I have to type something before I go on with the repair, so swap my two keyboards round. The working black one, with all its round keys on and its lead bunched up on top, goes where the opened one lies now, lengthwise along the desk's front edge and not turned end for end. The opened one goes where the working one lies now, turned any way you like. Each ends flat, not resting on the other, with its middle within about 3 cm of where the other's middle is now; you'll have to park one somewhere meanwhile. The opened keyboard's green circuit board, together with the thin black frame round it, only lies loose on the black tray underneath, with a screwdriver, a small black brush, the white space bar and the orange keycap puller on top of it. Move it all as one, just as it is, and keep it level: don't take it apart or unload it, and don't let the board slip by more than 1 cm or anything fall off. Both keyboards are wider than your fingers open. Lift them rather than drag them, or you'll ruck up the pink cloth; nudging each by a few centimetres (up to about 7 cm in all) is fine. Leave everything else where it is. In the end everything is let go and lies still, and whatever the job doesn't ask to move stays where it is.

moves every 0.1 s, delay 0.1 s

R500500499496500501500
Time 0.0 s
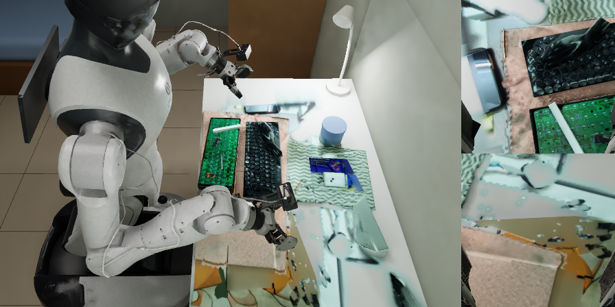C551 R545735371581556514517500402121e423731351 L518732515579558478475497403120e397720507

R500500498492500503500
R500499496482500507500
R501498494474499510500
R502496496471498510500
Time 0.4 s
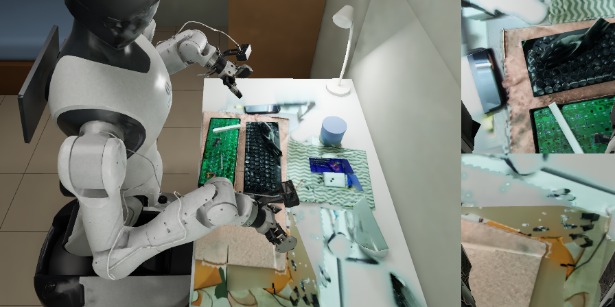C551 R544736368574567498518478404121e430731352 L518732515579558478475497403120e397720507

R503497495471499510500
R503497499480499507500
R501499504491500504500e500510570
R499503503498501503500
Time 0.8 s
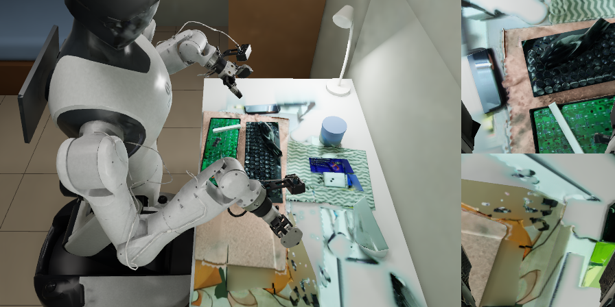C551 R545735366568570477523451416121e439732359 L518732515579558478475497403120e397720507

R499503502
hold
hold
hold
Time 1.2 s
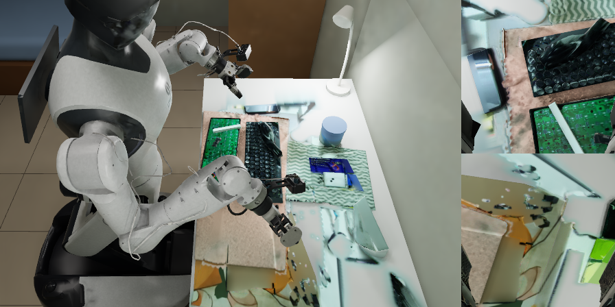C551 R544736366566571476523451416121e438733368 L518732515579558478475497403120e397720507

R500501500503500500500 L500501500499500501500
R500502501505500500500 L501501499499501502500
R500506500514500500500 L504505498496502506500
R499510501522500500500e494500524 L506509496493504510500
R498514497525504504500e502498530 L509515495492506513500
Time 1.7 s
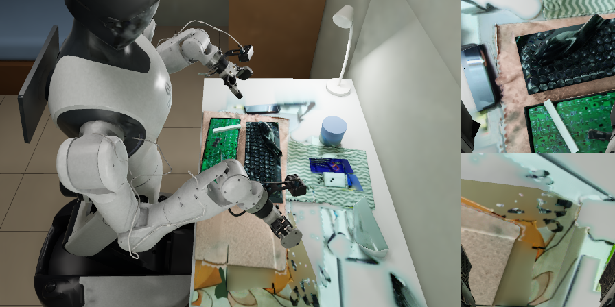C551 R545737367567574488524464410121e438733368 L519734514574562473473490404120e401720511

R498520500528506509500 L511519493490506516500
R499521508528507513500 L513524492489507518500e533488545
R498521515528507516500e513486388 L514527492489507517500e533483547
R491528528526505520500e513486429 L512533494491507518500
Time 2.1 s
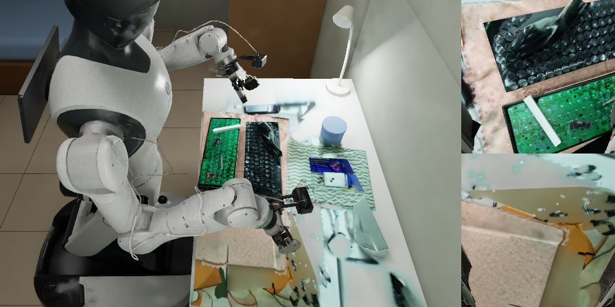C551 R545744373557580521518513402121e440732364 L524744510552572454469466411120e416718526

R491529540525506520500e511494487 L512533492490507519500
R494523556525505514500 L513530491489507518500e545487521
R496521561525505510500 L513529492489507517500e546484519
R493523563518503506500e492505520 L509528497492505515500
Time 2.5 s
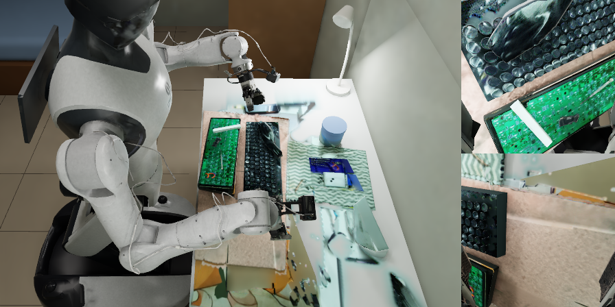C551 R542753390543579544505546411121e443730355 L528756506530574440471447420120e430714534

R492524561509502503500e491504514 L508523497493504513500
R490524562503499501500 L506516497495503508500e525490505
R491522563 L504510498497501504500e513488510
R492518554 L499507502
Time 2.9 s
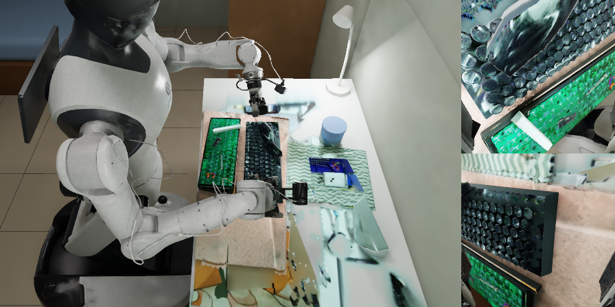C551 R541762415542574552501557418121e440732364 L530764505516571432475436427120e443711536

R493514546 L499504500
R496508528 Le501490511
R497504515e503499502 Le501486514
R500502504e503500497 L498501503
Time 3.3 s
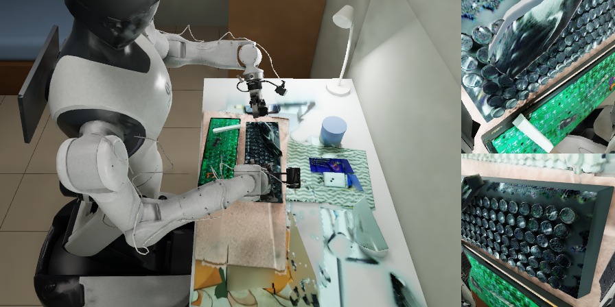C551 R539767431541574553501558419121e440733372 L530765505515571432476435427120e444708539

hold
hold
hold
hold
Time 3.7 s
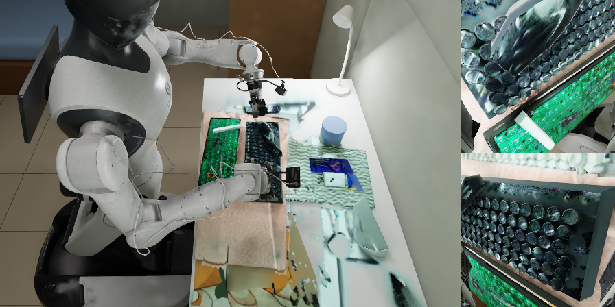C551 R539767432541574553501558418121e441732371 L530766505514572432476436427120e444706540

hold
hold
hold
hold
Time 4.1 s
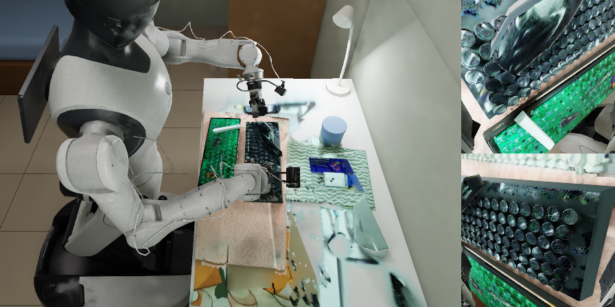C551 R539767432541574553501558418121e441732371 L530766505514572432476436427120e444706540

R501502500 L501502501
R501503500 L502503501
R501509501499501501500 L503509501
R502515501 L503514500e508493504
R501517502 L501516499e507492505
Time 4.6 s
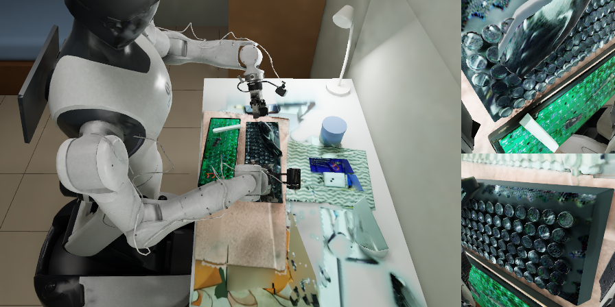C551 R539770431541575552500557418121e441732371 L531768505515571431476435428120e445706540

R500517502 L498517501
R499512505 L499511495
R499508507 L499506490
R499502509 L499502489
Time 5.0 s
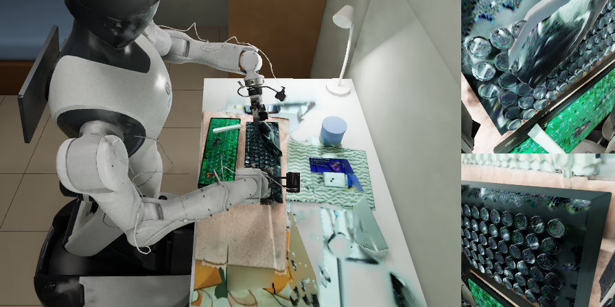C551 R540776433541575552500557418121e441732373 L531773504515572432477436427120e447705540

R499500509 L498501488e500496503
R499498508 L499500488e501495504
R498497509 L499500491
R497496511 L499499488
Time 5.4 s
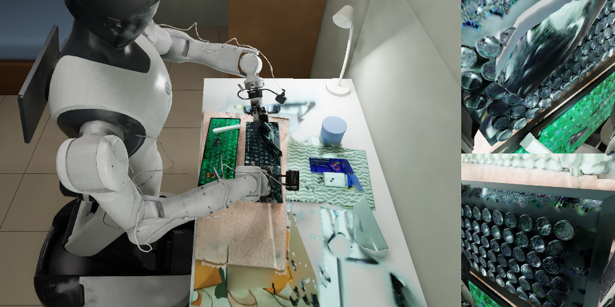C551 R540776435541576551499556417121e441732374 L531774501515572433477436427121e447704541

R497495513 L499498486
R498491513 L500493486498502499500
R498487513 L501489487498503499500
R498480513502498499500 L502483487497503499500
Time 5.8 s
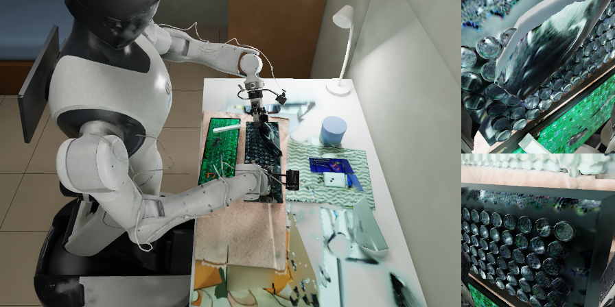C551 R540776434541577549498555416122e441732375 L531773501515574434478438425121e447704542

R499474513503498499500 L503478487497502498500
R499473513503497499500 L502476487497501498500e499490509
R499475513502497499500 L500477486496502499500e499490509
R498482513502498499500 L499484487497503499500
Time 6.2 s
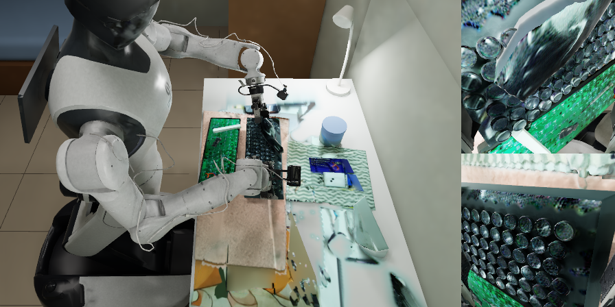C551 R540769435541577549497555416122e443732374 L532766501515574434478438425121e446701544

R497487512503498498500 L500489486497502499500
R496490512502498499500 L500492486497502499500
R496492512502497500500 L500494486496502499500
R497493512503497499500 L500494486496502499500
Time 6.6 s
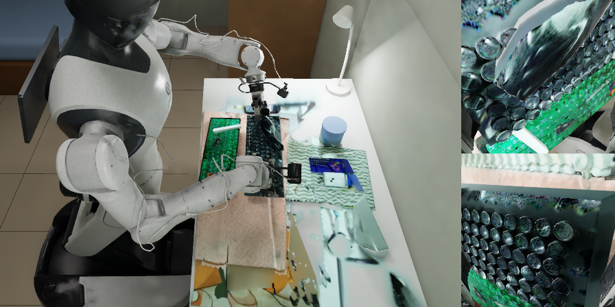C551 R540767435541577549497555416122e443732374 L532765501515574435478438425121e446699545

R497493512503497499500 L500494486496502499500
R496494512503498500500 L500494486497502498500
R496493512502498500500 L500494486497502498500
R496493512502498500500 L499494486496503499500
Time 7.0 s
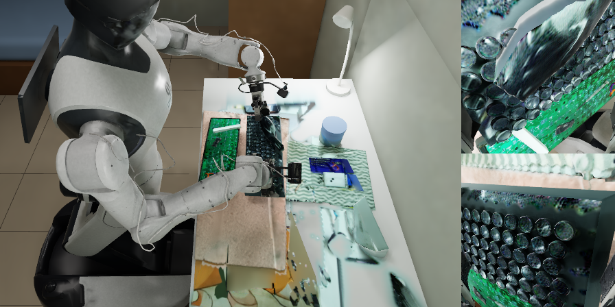C551 R540767435542577549497555416122e443732374 L532765501515574435478438425121e446699545

R496493513503497500500 L500494486496503499500
R497493513503497499500 L501494486497502499500
R497493512503498499500 L500495486497502499500
R496493512503498500500 L500495486496502499500
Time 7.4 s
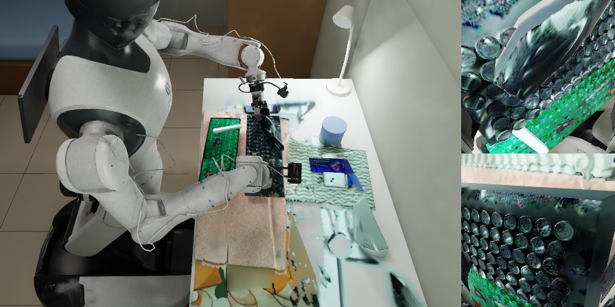C551 R540767435542577549498555416122e443732374 L532765501514574434478438425121e446699545

R496493512503498500500 L500495486496502499500
R497493512502498500500 L500495486497502499500
R497492512502498500500 L500494486497502499500
R497492512503497499500 L500494486497502499500
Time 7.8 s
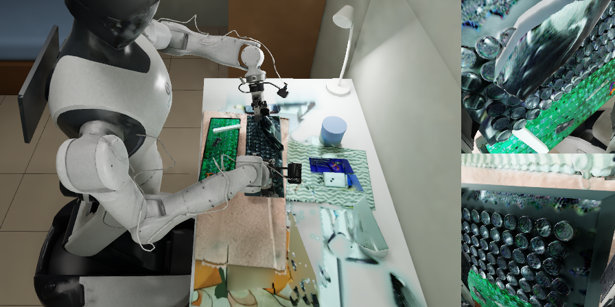C551 R540767435541577549497555416122e443732374 L532765501514574434478438425121e446699545

R497493513503497499500 L500494486496502498500
R496493512503498500500 L500494486496502498500
R496493512503498500500 L500494486497502499500
R496493512503498500500 L500494486497502499500
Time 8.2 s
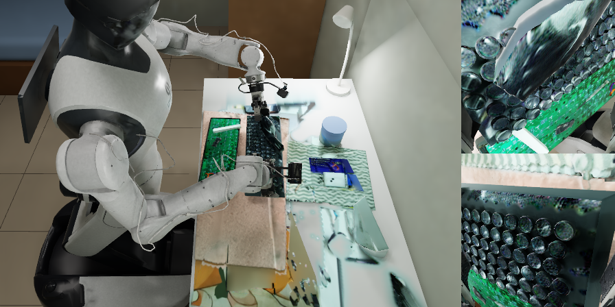C551 R540767435541577549498555416122e443732374 L532765501515574434478438425121e446699545

R496493512503498499500 L500494486497502499500
R496493513503498499500 L500494487497502499500
R496493513503497500500 L500494487497503498500
R496492513503497500500 L500494487496503498500
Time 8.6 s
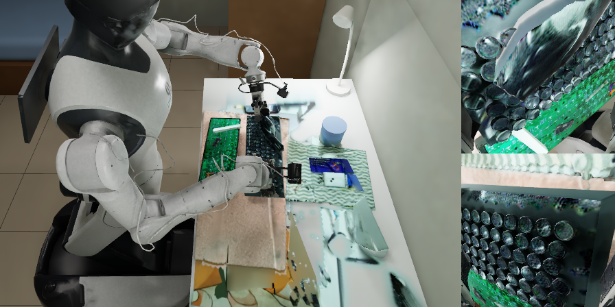C551 R540767435542577549498555416122e443732374 L532765501515574435478438425121e446699545

R497492513503498500500 L500494487496502499500
R497492512502498499500 L500494486497502499500
R497492513502498499500 L500494486497502499500
R497492513503497499500 L500494486497502499500
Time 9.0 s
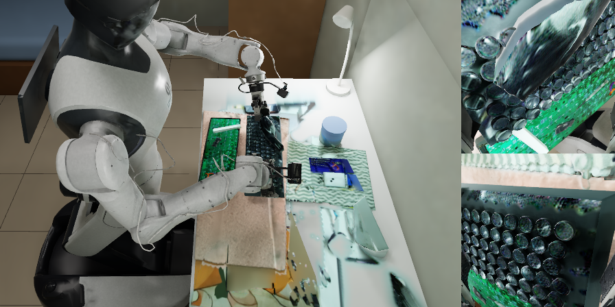C551 R540767435542577549497555416122e443732374 L532765501514574434478438425121e446699545

R496493513503497500500 L500495487497502499500
R496493510503498500500 L500494484496502499500
R497492508503498500500 L500494482496502499500
R497492497503498500500 L500493471497502499500
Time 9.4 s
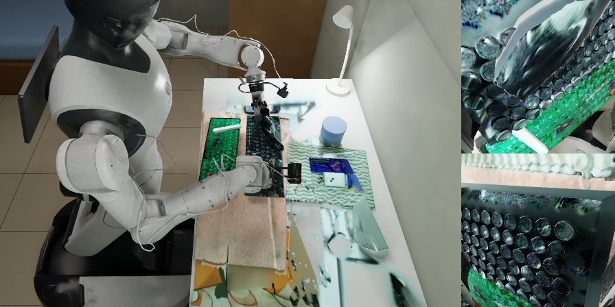C551 R540767434541577549498555416122e443732373 L532765501514574434478438425121e446700545

R497492487502497499500 L499492460497502498500
R498493470502498499500 L497492444496503498500
R498493460503498500500 L496492433496502499500
R499494449 L495491423496503499500
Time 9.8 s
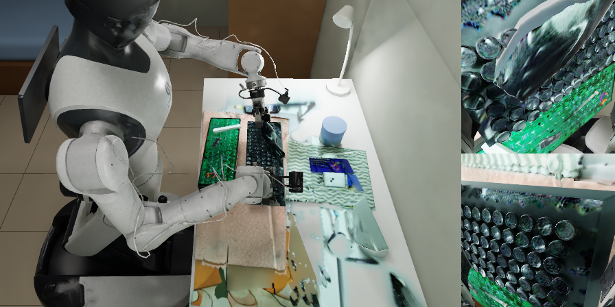C551 R540766420541576550499555417122e441732365 L532765486516575435479439424121e447703542

R499494446 L494491420496503499500
R500496444501498499500e496495461 L494490418495503499500
R500496445502498499500e497492459 L494490419495503499500
R500497444 L494489418496503499500
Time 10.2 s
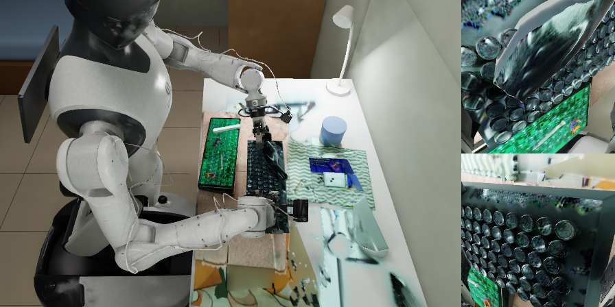C551 R541766397541576551500556417122e439731353 L532765463517575436480438424121e450708535

R499498444501498500500 L493489418496503499500
R499498444 L493488419495503498500e513520458
R499499445e500484464 L493488419495503499500e512519454
R500499444502498500500e501481462 L492487419495503500500
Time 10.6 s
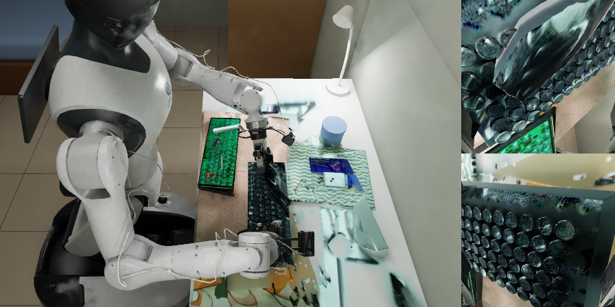C551 R541766367541576551500555417122e438726338 L531765433518574436481439423121e456716519

R499500444502497501500 L492488419496503499500
R501498445 L492488420496503499500
R502497445 L491488420496503500500
R503498452e509477474 L492489427496503500500
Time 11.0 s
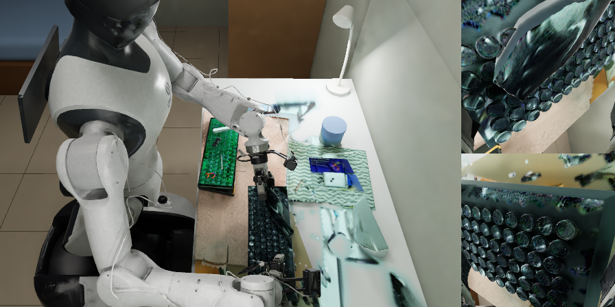C551 R540767340539577551501555416122e440718326 L531764406518574435481438424121e461719502

R503499458502499499500e510476475 L491489433496503499500e506500452
R501506472 L491494447497503499500e501500461
R501510484 L491499459496503500500
R502513499503498500500 L494505474496503500500
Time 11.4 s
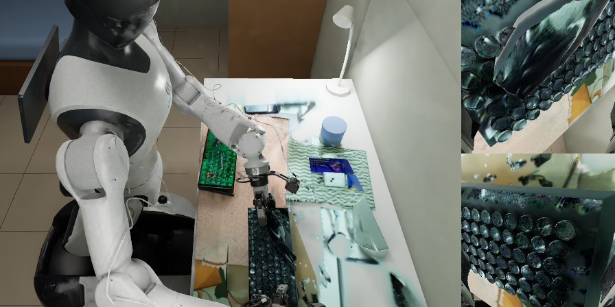C551 R541768324539577551501555416122e443711319 L530765390518574435481438424121e463719489

R502515506503498499500e506495498 L494506480496503500500
R502515510e504496498 L494504485497502500500
R500513510 L492502485497502500500
R502507510 L493497485496503499500
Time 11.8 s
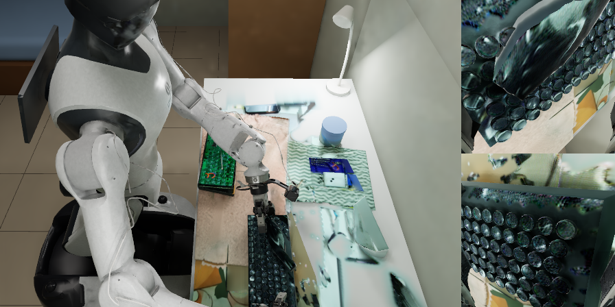C551 R541775322539576552502555417122e446710319 L530772388518574435481438424121e463719485

R503502511 L494494486496503499500
R503500512 L495491486496502499500
R502499512 L495490486497502500500
R502499512e500499499 L494489486497502500500
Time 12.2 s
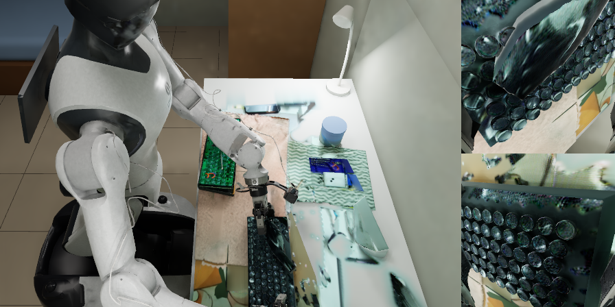C551 R541776322539576552502555417122e446710319 L530773388518574435481438424121e463719485

R502499512 L494489487497503499500
R501499511 L494489486496503499500
R502498511 L494489486496503499500
R502498511 L494489486496502500500
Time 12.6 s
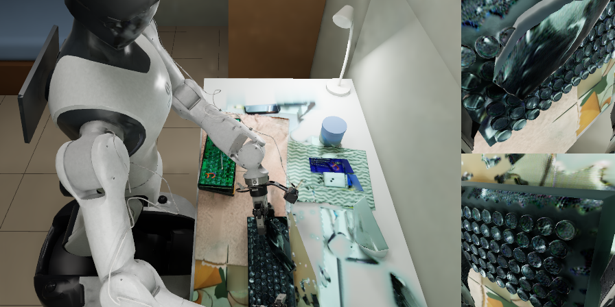C551 R541776322539576551502555417122e446709318 L530774388518574435481438424121e463719485

R502498512 L495489487496502500500
R501499510 L495490489496502500500
R501499508 L495492491496503499500
R499499503 L497496497497503499500
R498499499 L498499503497502500500
R499499496 L498499505
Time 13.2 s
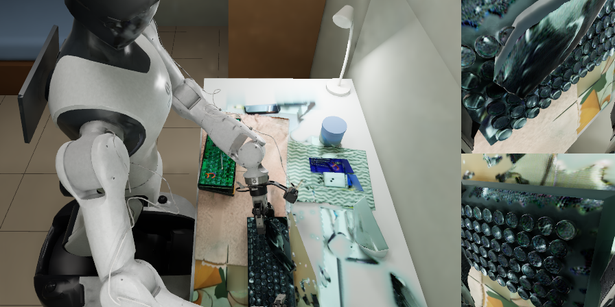C551 R540776322539575554503557418122e446709318 L529773388517572433479436426121e462719486

R500499493 L499499507
R500489494e498490491 L500490506
R500479496e494488487 L500480504
R497469501 L499469505
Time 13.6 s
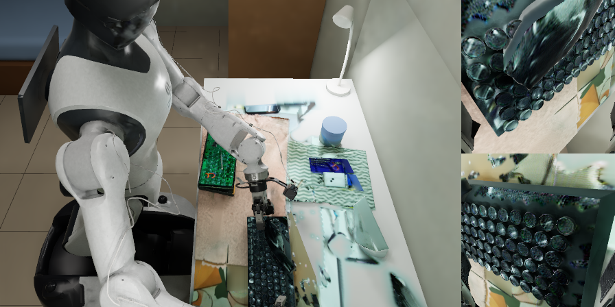C551 R541773320539574554503558418121e446707316 L529771391516572433479436426121e462720489

R495462508499500501500 L498461508
R491469522499500501500 L494468522
R487480535500501501500 L490478534499501499500
R479494551500501502500e471495492 L485492549500501499500
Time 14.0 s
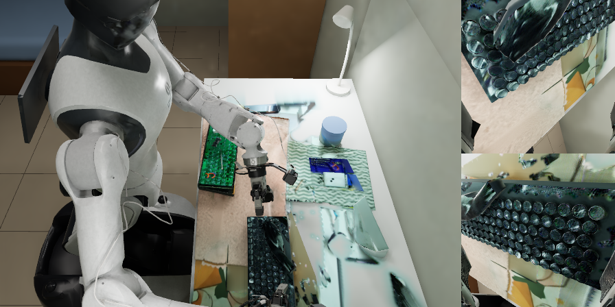C551 R538759328539575553500558418121e438703311 L526758400516572432478436427121e459720499

R476499559500501502500e471498495 L482496557499502499500e469506542
R473503564500500502500 L480500563e464503543
R474502565501501502500 L480500564
R474501567 L480500564500501500500
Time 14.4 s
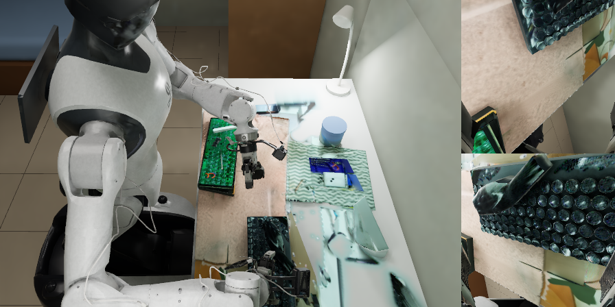C551 R530758352540576551495557418121e428704311 L519757425515571431477435428121e448720516

R475500567501501502500 L479501564
R475501567 L480501565500501500500
R476500568502501501500e493523520 L479501565
R476499568502501502500e496526524 L480501566500501500500e463479531
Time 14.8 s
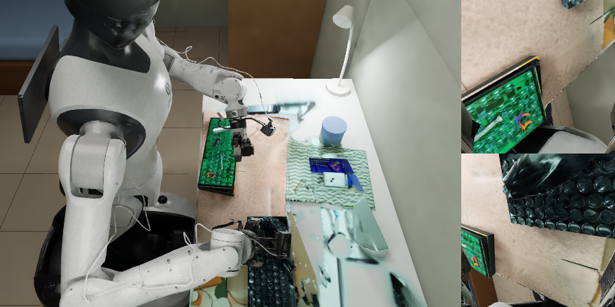C551 R522759375539577550491557418121e425709315 L512757447514570430475434429121e436715532

R476498569502501502500 L480502566e464477528
R478497568502501501500 L480502566501501500500
R477497568502501501500 L479502566
R477498568502501501500 L479505566501501501500
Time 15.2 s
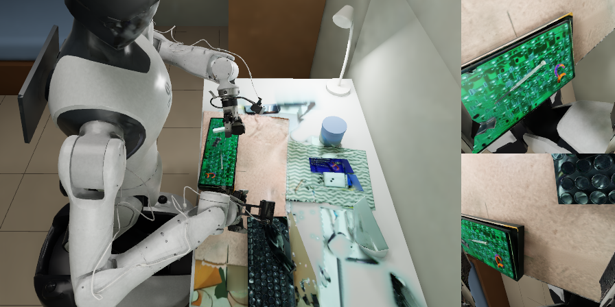C551 R513759401539578549486558419121e425719326 L504756474512569429472434430121e422704544

R477499569502501501500e501527545 L479507567
R477505566502501501500e496526551 L480514565501500501500
R477511565503502502500 L480521562
R480516551502502503500 L483524550500500501500
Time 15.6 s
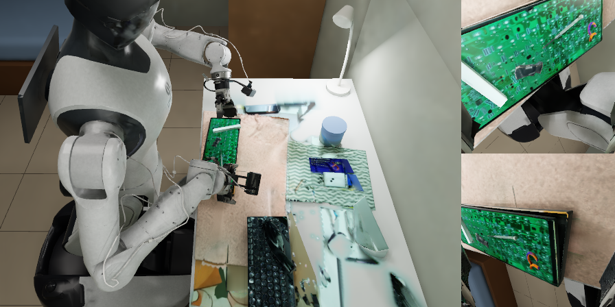C551 R505761427540578548482558421121e425728342 L496760500511569429471434431121e414694551

R483516540 L488523539
R491511523e484506529 L493515522
R494506512500500501500e484503523 L496508510e504494504
R498502504 L499503503e504494505
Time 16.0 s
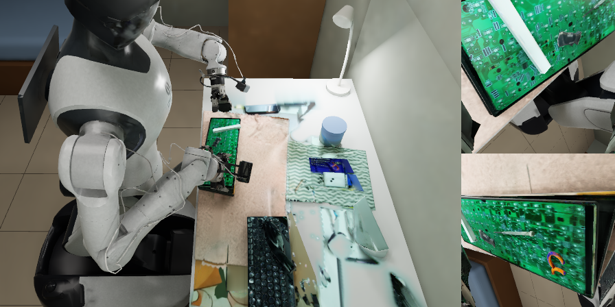C551 R500766441539578549481559421121e421732355 L492767513511569429471434431121e413692551

R498501501 L498502502
hold
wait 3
R501502500 L500501499
R501504501500501499500 L500502498
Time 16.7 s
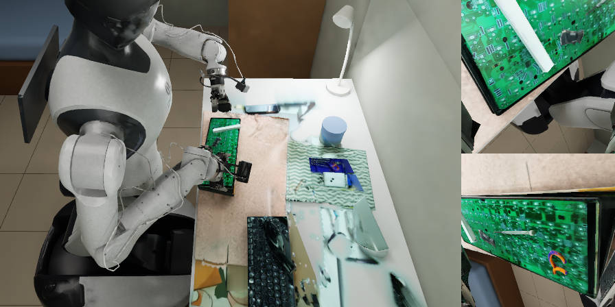C551 R499767441539578549480559422121e418732358 L492768514511569429471433431121e414691552

R501507500499501498500e484499513 L500504498501500500500
R499507500499501497500e481499516 L500505498
R498507500499502498500 L500504497501499501500
R499507500 L500504497
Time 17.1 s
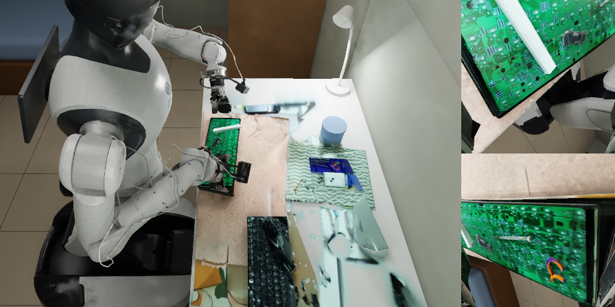C551 R500769441543577547481559421121e413732362 L492769513511570430472434430121e414692552

R499507501499500499500e487498514 L500504498501500500500
R499507501e484497517 L500504499
R497508501500501500500 L500504499
R499507499 L500504499
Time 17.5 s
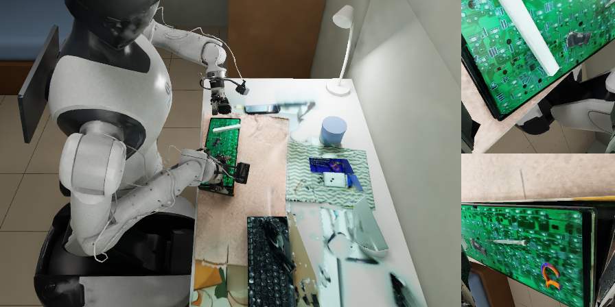C551 R500771441545577546482558420121e409731366 L492771513511571431472435429121e414692552

R499507500 L500504499
R500506500e491497512 L500504499
R499506500e489497514 L500505500
R498507500 L500505500
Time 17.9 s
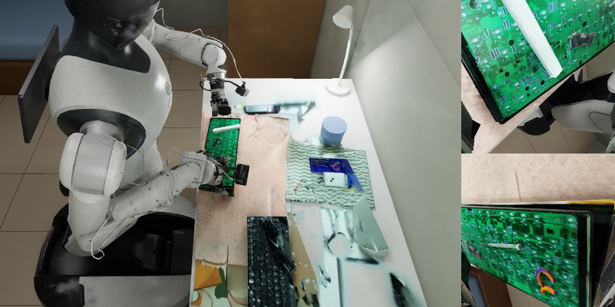C551 R500774441546576546483558420121e407731369 L492773513511571431472435429121e414694551

R499507500 L500505500
R500507500 L500506499
R499504500 L500504499
R499502500e494498508 L500502499
